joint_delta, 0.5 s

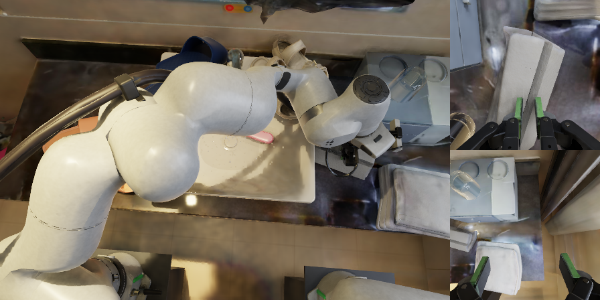R joints -7 -35 -40 -137 -1 130 -43, 350 -650 398, 49 1 -87, 0 -100 -2, 91. L joints -25 50 -37 -90 29 138 21, 394 -310 72, -3 -18 -98, -100 0 3, 20. Camera 70 -3 946, 33 4 -94, 8 -100 -2

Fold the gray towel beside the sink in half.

L486499523485518526478501
